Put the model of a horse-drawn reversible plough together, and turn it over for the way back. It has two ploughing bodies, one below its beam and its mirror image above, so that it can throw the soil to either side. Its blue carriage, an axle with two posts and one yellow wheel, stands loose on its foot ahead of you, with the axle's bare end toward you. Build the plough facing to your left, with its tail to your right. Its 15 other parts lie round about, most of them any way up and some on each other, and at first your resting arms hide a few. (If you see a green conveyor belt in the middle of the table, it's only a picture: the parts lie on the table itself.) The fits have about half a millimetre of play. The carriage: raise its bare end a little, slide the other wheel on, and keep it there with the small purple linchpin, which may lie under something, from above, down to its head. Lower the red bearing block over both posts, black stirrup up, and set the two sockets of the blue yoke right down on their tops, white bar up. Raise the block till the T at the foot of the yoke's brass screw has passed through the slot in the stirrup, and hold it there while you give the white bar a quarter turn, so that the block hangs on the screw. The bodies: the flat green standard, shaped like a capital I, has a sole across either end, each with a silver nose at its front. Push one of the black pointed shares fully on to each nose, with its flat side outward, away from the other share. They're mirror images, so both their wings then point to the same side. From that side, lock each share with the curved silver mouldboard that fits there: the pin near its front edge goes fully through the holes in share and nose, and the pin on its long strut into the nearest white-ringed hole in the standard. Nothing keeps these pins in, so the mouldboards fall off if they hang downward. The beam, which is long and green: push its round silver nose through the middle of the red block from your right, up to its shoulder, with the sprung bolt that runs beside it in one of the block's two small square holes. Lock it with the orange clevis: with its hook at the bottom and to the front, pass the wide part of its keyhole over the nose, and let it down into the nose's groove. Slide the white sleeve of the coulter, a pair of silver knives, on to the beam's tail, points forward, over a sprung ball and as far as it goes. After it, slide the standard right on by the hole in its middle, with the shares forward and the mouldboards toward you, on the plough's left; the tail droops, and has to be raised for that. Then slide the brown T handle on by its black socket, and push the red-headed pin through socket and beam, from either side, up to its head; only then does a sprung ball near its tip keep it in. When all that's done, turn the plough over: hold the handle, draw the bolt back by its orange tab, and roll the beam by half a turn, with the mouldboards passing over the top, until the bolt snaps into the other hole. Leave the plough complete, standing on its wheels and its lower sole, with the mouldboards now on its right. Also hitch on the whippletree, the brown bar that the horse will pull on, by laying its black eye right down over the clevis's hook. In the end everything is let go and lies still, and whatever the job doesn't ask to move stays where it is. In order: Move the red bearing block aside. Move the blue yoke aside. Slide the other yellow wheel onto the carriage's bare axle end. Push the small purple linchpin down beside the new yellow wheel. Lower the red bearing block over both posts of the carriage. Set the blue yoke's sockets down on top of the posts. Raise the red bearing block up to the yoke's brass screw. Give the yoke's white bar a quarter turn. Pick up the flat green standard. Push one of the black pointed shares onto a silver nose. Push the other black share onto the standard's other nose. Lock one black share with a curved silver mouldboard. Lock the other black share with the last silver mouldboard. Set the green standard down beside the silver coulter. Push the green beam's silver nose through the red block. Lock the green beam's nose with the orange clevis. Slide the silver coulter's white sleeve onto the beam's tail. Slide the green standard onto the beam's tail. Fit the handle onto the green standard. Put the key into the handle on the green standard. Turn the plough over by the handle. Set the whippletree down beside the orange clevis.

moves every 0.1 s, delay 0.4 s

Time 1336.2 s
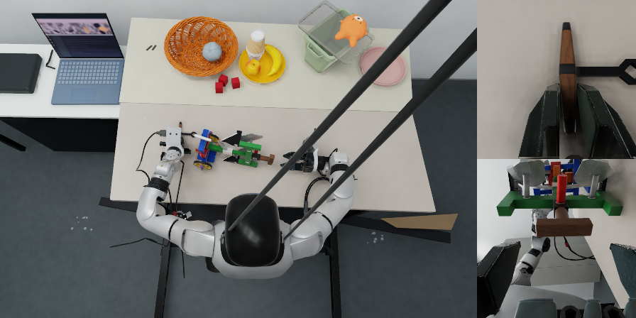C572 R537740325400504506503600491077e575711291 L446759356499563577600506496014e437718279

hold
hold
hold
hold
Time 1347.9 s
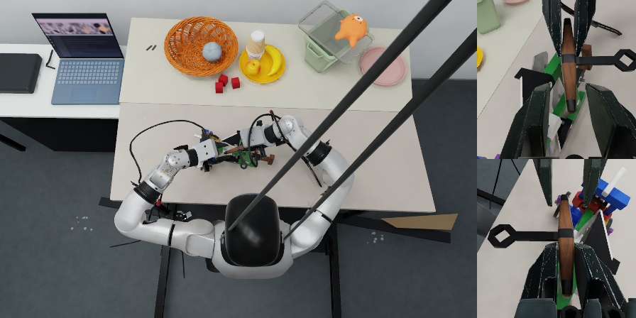C572 R503713328431572493472483595012e567688300 L496711325585541533527519406028e431695272

L505507502
L506506502
L506506503
L506506502
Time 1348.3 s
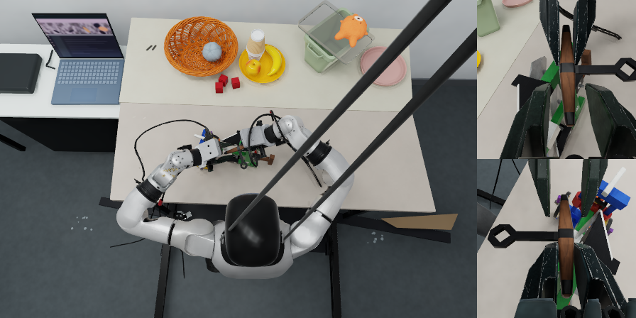C572 R503713328431572493472483595012e567688300 L499711325586540533528518406028e432697274

L503506502499500501472
L501504501499500501472
L500502500500500500486
L501502499499500500488
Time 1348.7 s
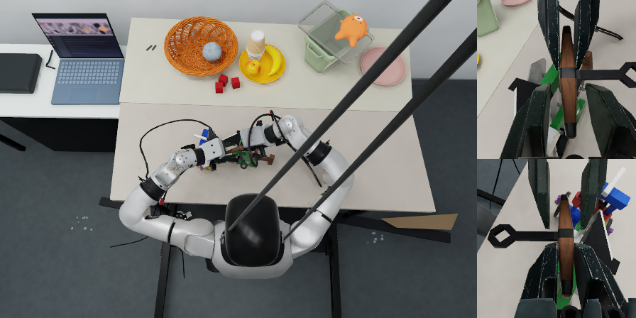C572 R503713328431572493472483595012e567688300 L501712326586540532528518405028e432699276

L501502499500500500488
L500502500499500500488
hold
hold
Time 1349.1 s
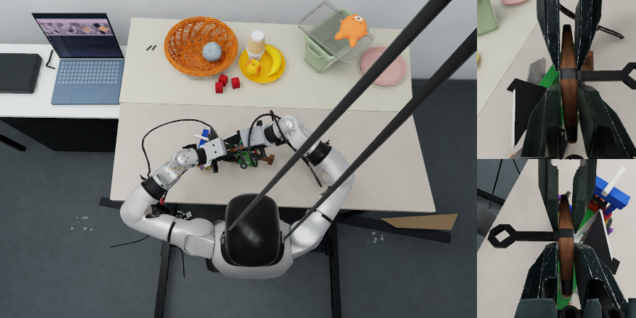C572 R503713328431572493472483595012e567688300 L501713326585541533528518406013e433700277

hold
hold
R500500500500500500516
R500500500500500500516
R500500500500500500513
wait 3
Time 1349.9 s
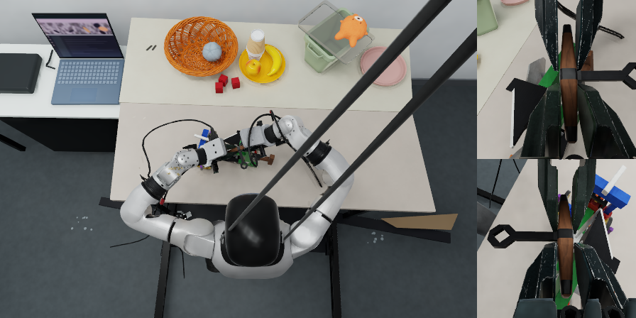C572 R503713328431572493472483595020e567688300 L502714326586541532527517405013e433700277

hold
R502497500
R504495500
R510490500
R515485501
R518481501
R518481501
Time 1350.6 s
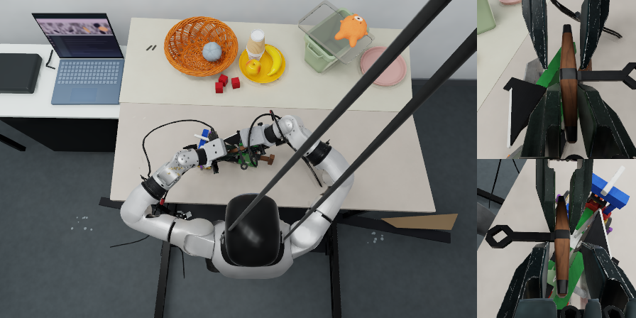C572 R503712328431572493472483595027e568688300 L502714326586541532527517405012e433700277

R518481501
R517481501
R511488500
R506495500
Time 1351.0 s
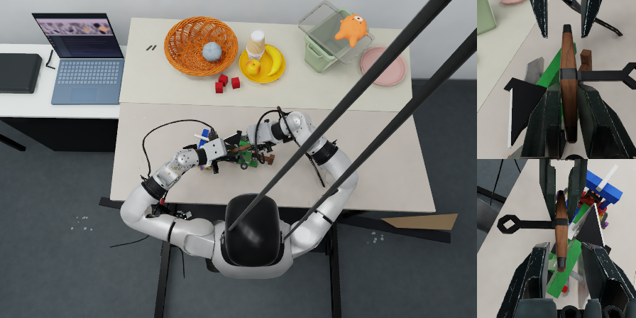C572 R508708329432573494472483595027e569686298 L502714326586541532527517405012e433700277

R502500500
hold
hold
L477495500501497497490
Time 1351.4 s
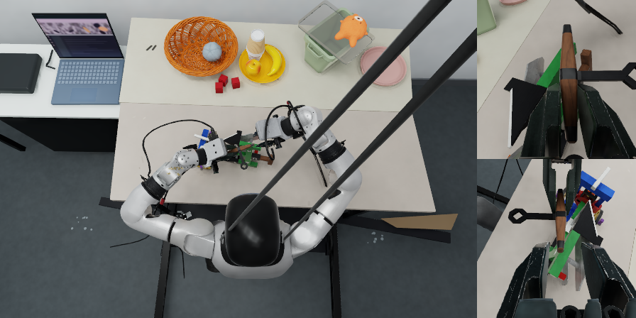C572 R513702329431572493472483595027e570684297 L502714326586541532527517405012e433700277

L454490500501495495490
L439482501503494492490
L443471501506496488490
L442469503507495487490
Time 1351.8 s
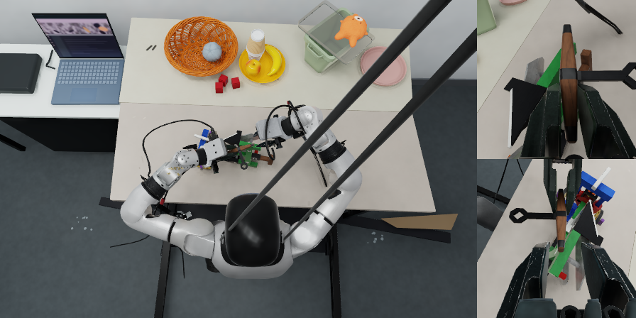C572 R513702329431572493472483595027e570684297 L501714326585541532528517405012e433698276

L439470504507494487490
L434483506503490488490
L430493507499486491490
L440515513493478495490
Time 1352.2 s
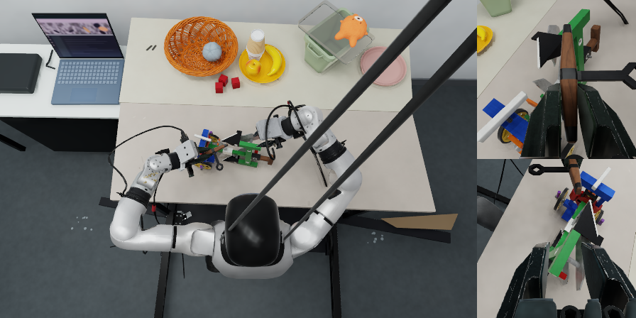C572 R513702329431572493472483595027e570684297 L482714325584540537535512407012e432686264

L450534518487472498490
L468553521482469501490
L478561523480467503490
L488565522478468504490
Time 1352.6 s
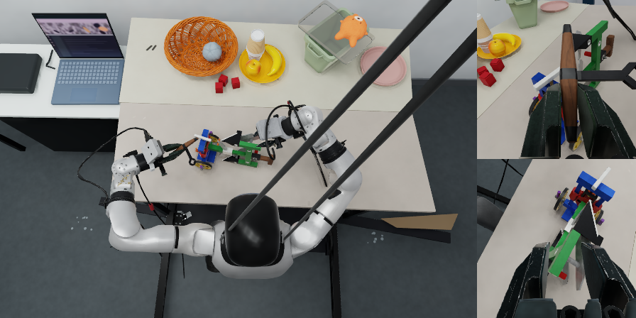C572 R513702329431572493472483595027e570684297 L459707327584526548547510412012e433682263

L491565522478469504490
L491566521477469505490
L489565521477469506490
L499549511482478506490
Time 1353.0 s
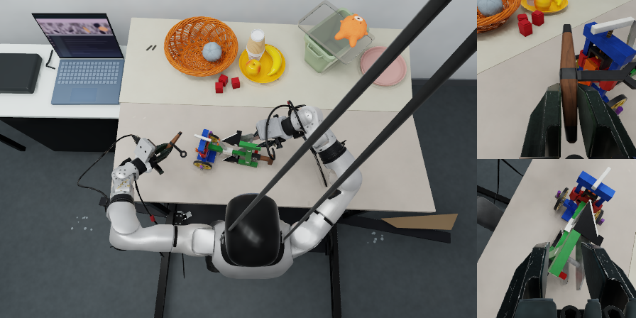C572 R513702329431572493472483595027e570684297 L448725334562538569576495435012e432687264

L507533501487485505490e502513512
L506514497494493504490e501500505
L507508496496498500490
L500505497
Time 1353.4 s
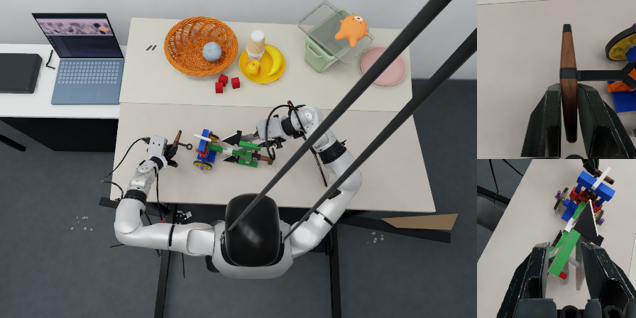C572 R513702329431572493472483595027e570684297 L447747343534558574594484469012e430699267

L501502498
hold
hold
hold
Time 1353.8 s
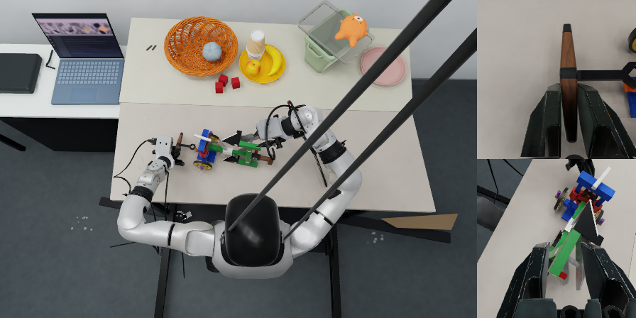C572 R513702329431572493472483595027e570684297 L448752343524565572597487479012e431701270

hold
hold
hold
L502499500
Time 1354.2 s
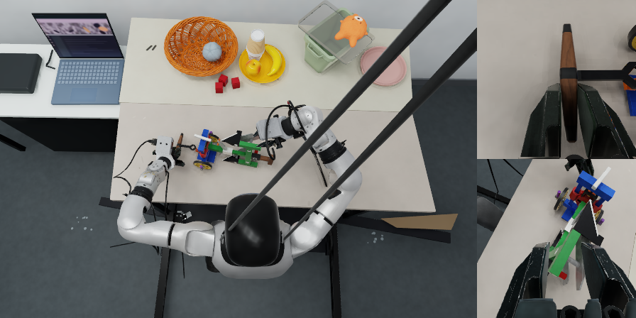C572 R513702329431572493472483595027e570684297 L448752343524565572597487479012e431702270

L505499500
L507499499499501500490
L508499499
L506500499
L503501500
hold
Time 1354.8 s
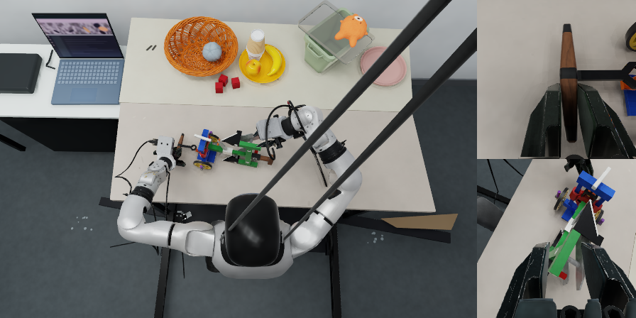C572 R513702329431572493472483595027e570684297 L449752343524565572597487479012e431701270

hold
hold
hold
hold
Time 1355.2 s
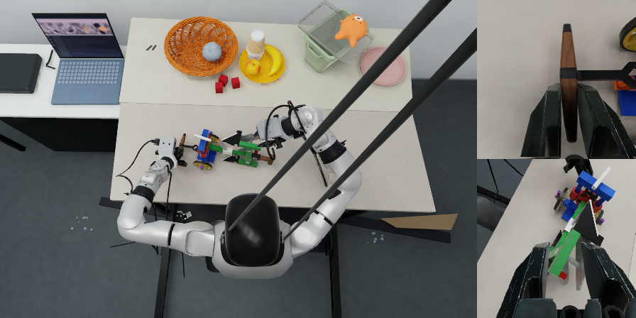C572 R513702329431572493472483595027e570684297 L450752343525566571597487478012e431701270

hold
hold
L500502500
L500505500501500499490
L500505500
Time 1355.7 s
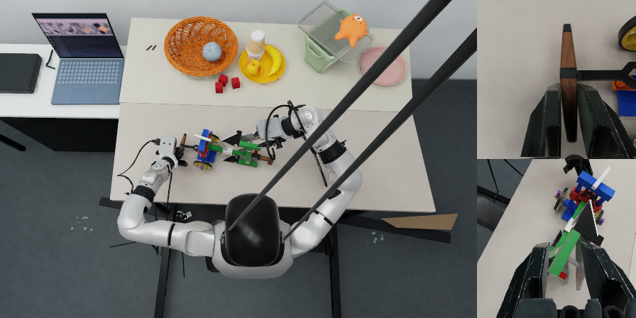C572 R513702329431572493472483595027e570684297 L451752343525566571597486478012e431702270

L499505500
L499504499
L499505499
L499505499
L499505499
L498504499
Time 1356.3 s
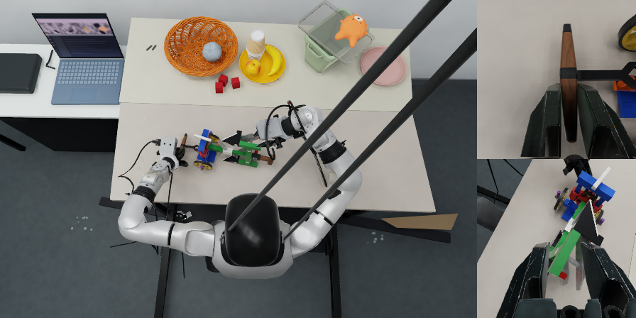C572 R513702329431572493472483595027e570684297 L451753343526565572596485478012e431703270

L499503499
L499502499
L499502499
L499502499
